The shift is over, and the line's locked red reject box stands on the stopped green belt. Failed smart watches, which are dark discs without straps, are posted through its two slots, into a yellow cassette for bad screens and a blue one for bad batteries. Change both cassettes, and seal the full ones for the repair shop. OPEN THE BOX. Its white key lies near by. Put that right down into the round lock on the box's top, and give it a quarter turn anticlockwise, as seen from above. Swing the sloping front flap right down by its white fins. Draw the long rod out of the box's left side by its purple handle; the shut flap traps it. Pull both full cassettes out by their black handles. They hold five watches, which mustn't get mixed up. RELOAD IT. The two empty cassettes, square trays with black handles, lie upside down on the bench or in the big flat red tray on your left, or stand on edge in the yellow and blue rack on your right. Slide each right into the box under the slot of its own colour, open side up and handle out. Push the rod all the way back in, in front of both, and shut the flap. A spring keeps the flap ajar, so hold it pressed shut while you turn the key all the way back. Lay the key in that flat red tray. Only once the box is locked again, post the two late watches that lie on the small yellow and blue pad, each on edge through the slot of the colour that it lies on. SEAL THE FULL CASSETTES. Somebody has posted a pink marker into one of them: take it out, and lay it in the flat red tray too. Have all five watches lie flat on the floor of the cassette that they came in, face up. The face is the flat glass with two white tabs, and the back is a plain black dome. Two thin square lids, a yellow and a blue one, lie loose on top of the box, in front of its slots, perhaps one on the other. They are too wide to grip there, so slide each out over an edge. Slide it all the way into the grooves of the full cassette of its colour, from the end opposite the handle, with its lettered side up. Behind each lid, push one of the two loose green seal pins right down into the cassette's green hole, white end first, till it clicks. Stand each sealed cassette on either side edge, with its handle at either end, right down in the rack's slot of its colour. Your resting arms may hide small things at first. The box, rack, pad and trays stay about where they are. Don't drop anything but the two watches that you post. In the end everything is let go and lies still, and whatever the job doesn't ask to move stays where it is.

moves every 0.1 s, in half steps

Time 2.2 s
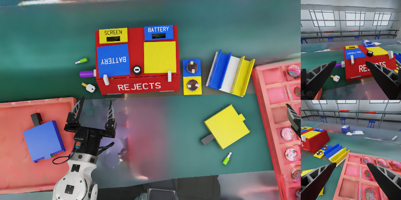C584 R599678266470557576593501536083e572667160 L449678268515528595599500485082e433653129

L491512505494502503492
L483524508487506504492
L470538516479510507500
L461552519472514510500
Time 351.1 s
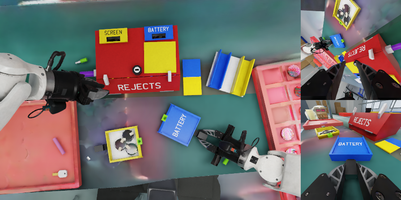C584 R531717240422550538544500590022e609611211 L457669277560580504436545562030e385593208

L457516553516520530500
L459520551514520530500
L459522551514520530500e540462548
L461526547512520532500e546460551
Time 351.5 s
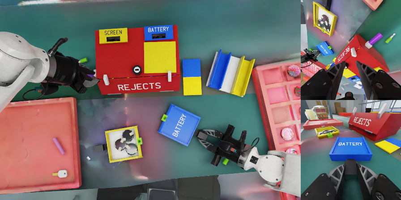C584 R531717240422550538544500590022e609611211 L449674287542591505439524576030e391587217

L460528545510520534500
L464532542508520531500
L466536540508520533500
L467540534505520535500
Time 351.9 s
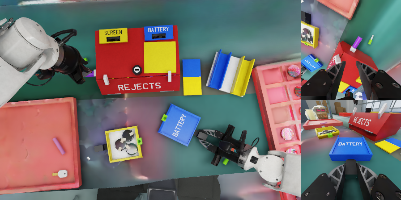C584 R531717240422550538544500590022e609611211 L441680296520598506448505585030e401583227

L471538532504520533500
L474538529502518533500
L474538529501518534500e569494546
L476540525499518536500e575498544
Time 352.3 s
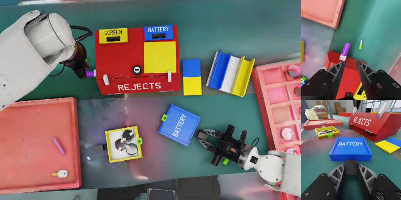C584 R531717240422550538544500590022e609611211 L436688302496600507461493592030e413583235

L477538523499516538500
L477546523498514532500
L476552525499512526500
L482536516500506516500
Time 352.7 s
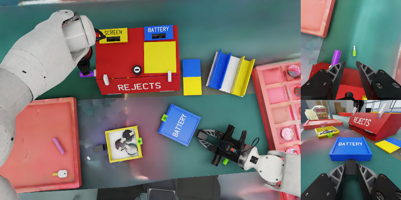C584 R531717240422550538544500590022e609611211 L431697306476597507471486595030e425588242

L490530513
L488532517
L490534511
L492526511
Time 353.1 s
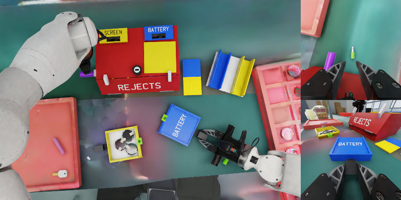C584 R531717240422550538544500590022e609611211 L429703309475597507472486595030e427594244

L495522509
L495516505
L497512504
L497512504
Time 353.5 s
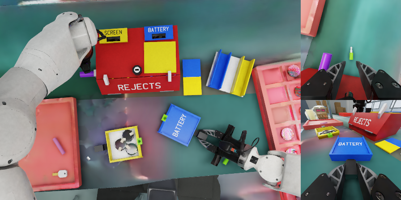C584 R531717240422550538544500590022e609611211 L428706310475596507472485595030e428597245

L497516504
L497516504e516510504
L498512502e516508504
L497506504
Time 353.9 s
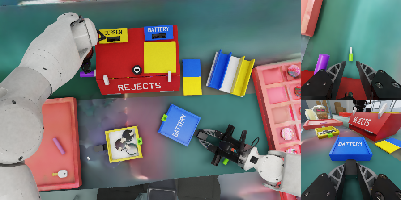C584 R531717240422550538544500590022e609611211 L427708311475596507472486595030e430599245

hold
hold
hold
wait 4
L498514500500500500493
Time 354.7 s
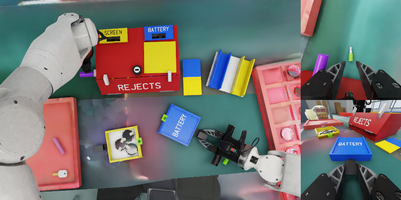C584 R531717240422550538544500590022e609611211 L428709311475596507472486595029e430599246

L494526501500500500493
L496520501500500500495
L496516503
L496516503
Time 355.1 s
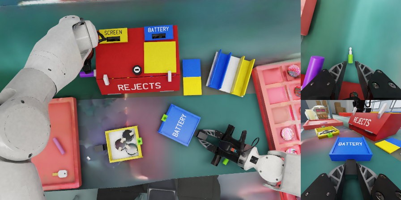C584 R531717240422550538544500590022e609611211 L427713311475596507472486595023e431603246

L496518499
L496512501
L496512503
L496514503
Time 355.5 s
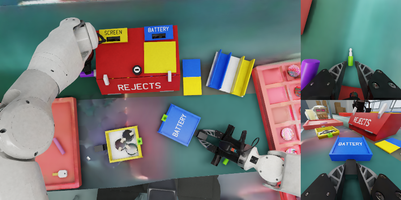C584 R531717240422550538544500590022e609611211 L426716311475596507472485595023e432606246

L498514502
L498508500
L500502500498500500477
L500500500498500500477
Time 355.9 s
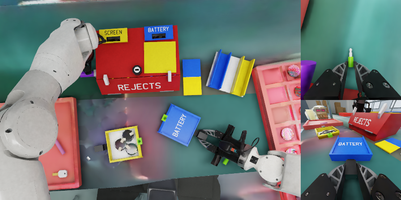C584 R531717240422550538544500590022e609611211 L426718312475597507472486595012e432608246

L498500500500500500488
L498500500500500500488
L498500498500500500488
hold
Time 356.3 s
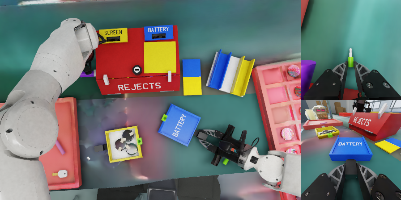C584 R531717240422550538544500590022e609611211 L426718311475597507472486595012e432608246

hold
hold
hold
L500478500
L502454500
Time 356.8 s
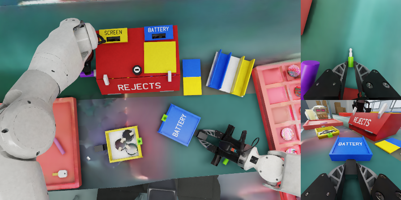C584 R531717240422550538544500590022e609611211 L426715311475597507472486595012e431605245

L513422496500500498490
L522406483499502494490
L531408478497506479490
L534420474492510467490
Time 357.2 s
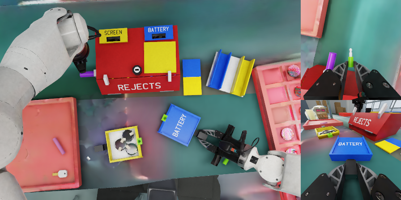C584 R531717240422550538544500590022e609611211 L430698308485599505473491596012e425589242

L538422475493510463490e462436471
L542420475495510463490e466440469
L545420468497512463490
L549422462495512463490
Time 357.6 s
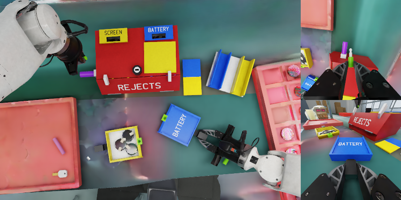C584 R531717240422550538544500590022e609611211 L438682302512599501480501598012e416579236

L562424456495512461490
L569428455499512462490
L563444454498512467490
L560458458500510474490e481480475
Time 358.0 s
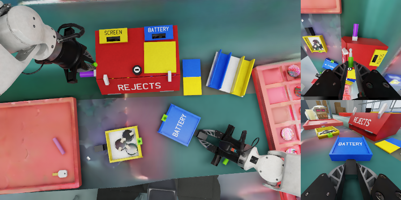C584 R531717240422550538544500590022e609611211 L451669293536593498489507599012e408574228

L556464459499508476490e483484478
L531480476500506486490
L536486475500506484490
L551484463501506478490
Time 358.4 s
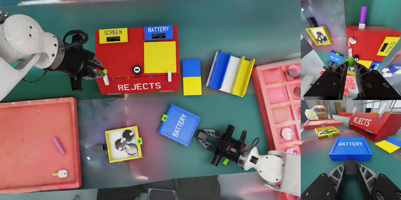C584 R531717240422550538544500590022e609611211 L459665286548587496495508600012e405573225

L560484456500508474490
L538490473500506484490
L538498475500504484490
L551504465501506478490
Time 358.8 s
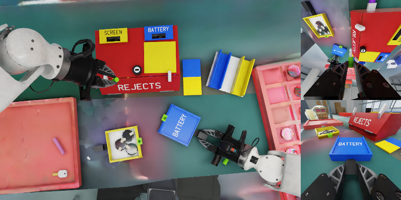C584 R531717240422550538544500590022e609611211 L469664280560580494500508600012e401575223

L559508453501508476490
L558514455501506474490e492518501
L558520457500506472490e497524508
L548526460499506476490
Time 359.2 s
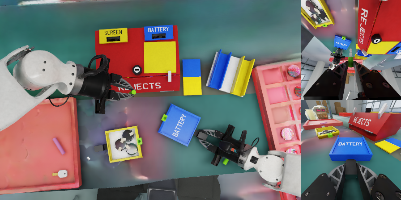C584 R531717240422550538544500590022e609611211 L480667271574567492506506600012e399579223

L546532462500506474490
L549536464502506470490
L539536469501504476490
L536538471499504476490
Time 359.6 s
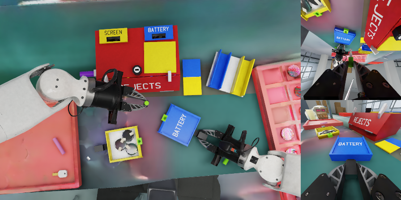C584 R531717240422550538544500590022e609611211 L489673264585552489511503599012e399588226

L540544471502504470490
L529542478501504478490
L527544481500502486490
L530550484502502486490
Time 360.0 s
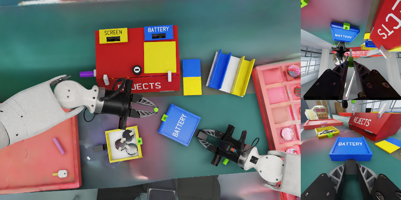C584 R531717240422550538544500590022e609611211 L496682259592538488514500599012e402599231

L530556476500502488490
L524552485
L520548489
L515540492
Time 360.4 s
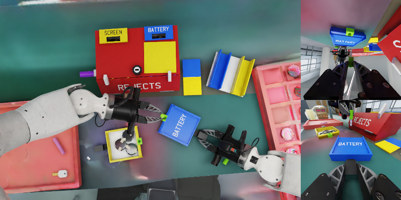C584 R531717240422550538544500590022e609611211 L500693256593534487514500599012e406607234

L513532494
L511526495
L509522495
L506512499
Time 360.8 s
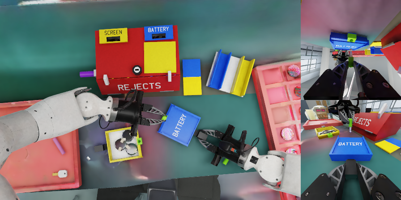C584 R531717240422550538544500590022e609611211 L502698254593535487514500599012e409611235

L504510501
L504512503
L502514502
L502514502
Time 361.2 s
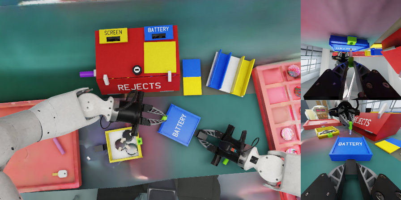C584 R531717240422550538544500590022e609611211 L502700254593534487514500599012e410613236

L502514502
L504508501
L504502503e493510493
Le493508493
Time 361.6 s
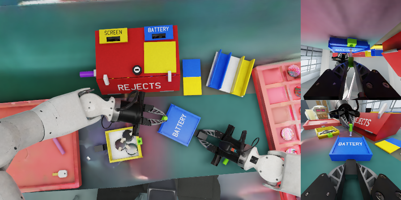C584 R531717240422550538544500590022e609611211 L503702254593534487514500599012e410615235

hold
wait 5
L498502500
L496504501
L498506500
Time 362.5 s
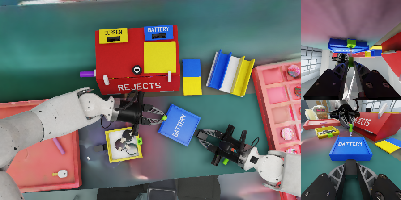C584 R531717240422550538544500590022e609611211 L502702254593534487514499599012e410616235

L500508500
L502512500
L500514500
L500512500
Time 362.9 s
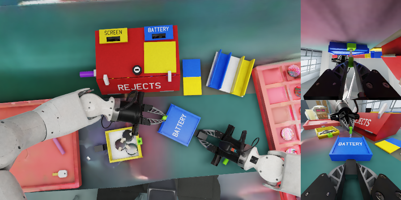C584 R531717240422550538544500590022e609611211 L502705254593534487514499599012e410617235

L502506500
Le493506493
Le491504493
hold
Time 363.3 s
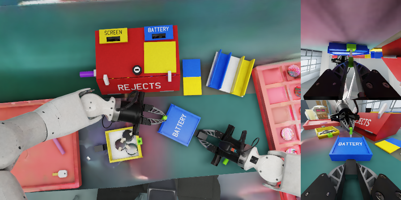C584 R531717240422550538544500590022e609611211 L503705254593534487514500599012e410619235

hold
hold
L498506500
L498510500
L500512500
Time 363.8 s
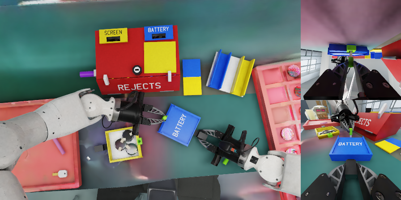C584 R531717240422550538544500590022e609611211 L502706255593534487514499599012e410619235

L500514500
L500516500
L500518500
L500506500
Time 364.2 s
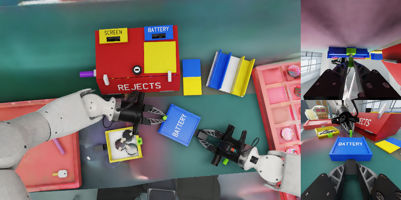C584 R531717240422550538544500590022e609611211 L502708255593534487514499599012e411621235

L500498500e489502492
Le487502492
hold
hold
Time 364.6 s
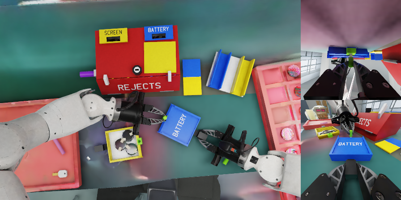C584 R531717240422550538544500590022e609611211 L502708255593534487514499599012e410621234

hold
L500502500500500502515
L500502500500500502515
L500500500502500500512
hold
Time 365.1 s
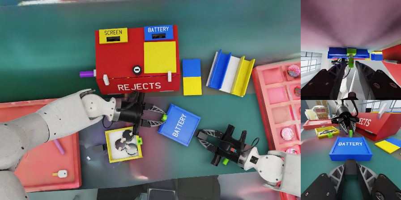C584 R531717240422550538544500590022e609611211 L502708254593535487514499599025e410621234

hold
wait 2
L492488501
L482476502
L463460503
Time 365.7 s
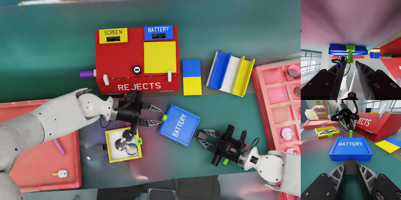C584 R531717240422550538544500590022e609611211 L500704255593535487514499599025e407619233

L453450504
L451456507
L455466506
L466478501
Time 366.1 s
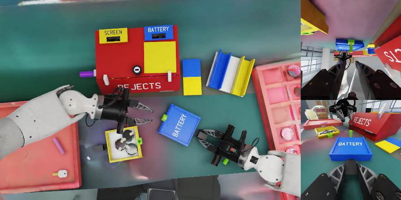C584 R531717240422550538544500590022e609611211 L490696256593535487514499599025e400612229

L477484503
L490492499
hold
hold
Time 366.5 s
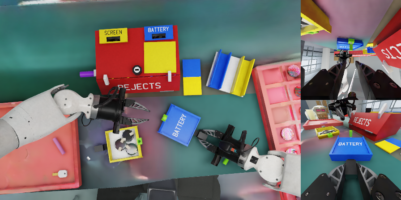C584 R531717240422550538544500590022e609611211 L488695256593535487514499599025e399611228

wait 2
R498492500492502503490
R498484500483504504490
R496476501473506506490
R494472501466506510490
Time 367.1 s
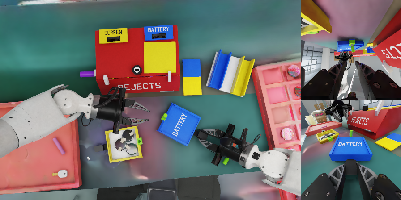C584 R530714240421552533546516587022e610607211 L488695256593535487514499599025e399611227

R496482501481502506490
R497482504479504505490
R494474501468506510490
R495470505464506509490
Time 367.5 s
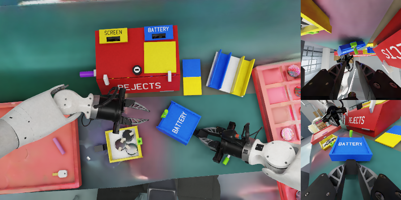C584 R530710240419554525548535580022e611603210 L488695256593535487514499599025e399611227

R495470505464506509490
R495470507464506509490
R497472510464506509490
R496474512464506509490
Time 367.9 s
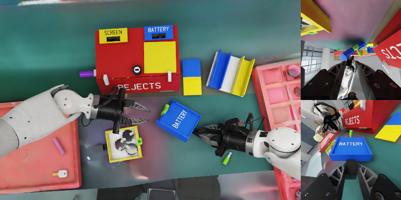C584 R529704242417553515549559564022e611600210 L488695256593535487514499599025e399611227

R496474514464506511490
R498476516464506511490
R498476516464506509490
R498476518464506509490
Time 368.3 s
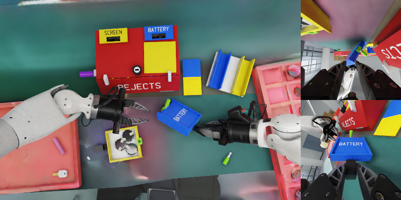C584 R529699245413550505547577543022e609598212 L488695256593535487514499599025e399611227

R500478518464506509490
R499478520466506510490
R499476520468506510490
R498482514479504507490
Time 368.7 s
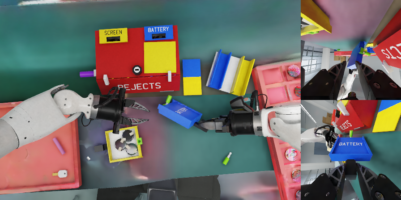C584 R529695248411545498544588521022e607598216 L488695256593535487514499599025e399611227

R500482516481504508490
R500478516473504508490
R500482518479504507490
R498478512487506506490
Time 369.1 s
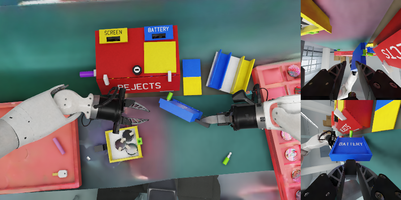C584 R529692251409540494540591506022e605598218 L488695256593535487514499599025e399611227

R499472504487510506490
R499468506489510507490
R504478499497522508490
R507488493505534509490
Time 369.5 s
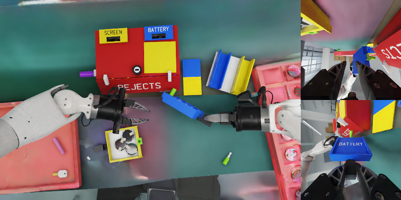C584 R531688251407537505537593497022e609598213 L488695256593535487514499599025e399611227

R510492487505538511490
R505488493505538511490
R506488499505538511490
R506488503505538511490
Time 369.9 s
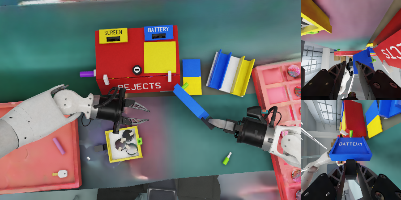C584 R533687251410530532529595491022e616601199 L488695256593535487514499599025e399611227

R509490509505538509490
R509490509505536509490
R508490515505536511490
R507492521505538511490
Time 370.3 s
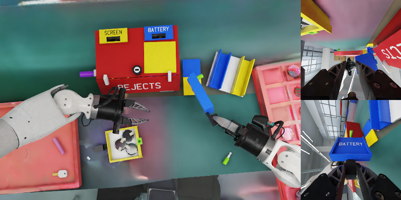C584 R536686255422524557521597488022e618603191 L488695256593535487514499599025e399611227

R507492523505534509490
R505492523505530509490
R502492518503522506490
R500494518503518506490
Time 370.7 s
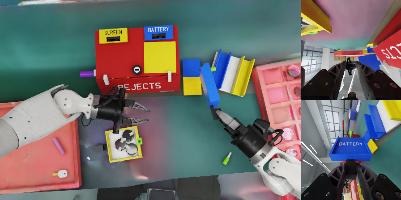C584 R538685260434519573514598487022e617606193 L488695256593535487514499599025e399611227

R503492525505522507490
R501492524505522507490
R496494514501512504490
R498494516501512504490
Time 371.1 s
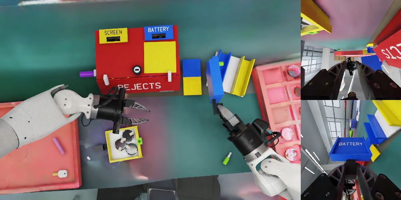C584 R540685264445516582510599487022e616608197 L488695256593535487514499599025e399611227

R503492525503518504490
R500492526505518505490
R499492524505516505490
R500494526503516504490e496526497
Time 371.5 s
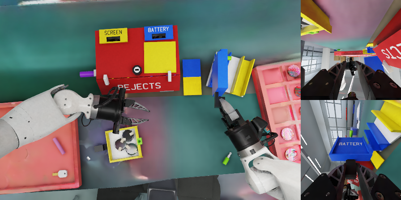C584 R541684270456513589505599488022e614611201 L488695256593535487514499599025e399611227

R502494527503516504490e499528492
R506492527503516504490
R502494527503514504490
R499492524505512505490
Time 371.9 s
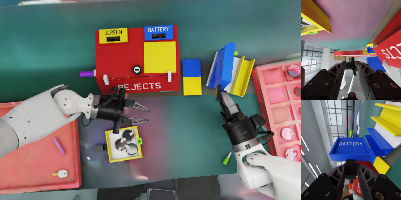C584 R542684275466511593502599489022e613616201 L488695256593535487514499599025e399611227

R499494520506510503490e497526494
R502498518504510503490e498526488
R504500519502510502490
R502500516502508502490
